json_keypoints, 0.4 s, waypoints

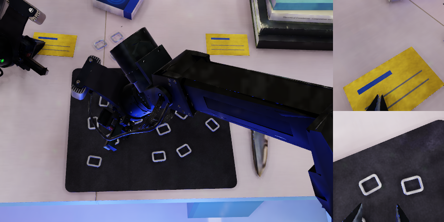R 343 48 36, 19 50 -84, 92 -38 -2, 31. L 515 193 12, 60 -49 -63, -64 -77 -1, 0. Camera 4 -7 703, 46 -7 -89, -4 -100 5
{"right": {"points": [320.4, -12.8, 136.9, 319.6, 57.4, 36.2, 366.9, 37.7, 35.1]}, "left": {"points": [442.8, 252.0, 87.3, 508.7, 185.7, 11.5, 521.4, 201.1, 11.7]}}

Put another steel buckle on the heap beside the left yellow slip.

{"right": {"points": [279.6, -8.9, 140.3, 269.6, 63.1, 41.5, 319.2, 51.1, 40.9]}, "left": {"points": [439.8, 252.7, 81.8, 504.0, 188.1, 3.0, 516.5, 203.8, 2.9]}}
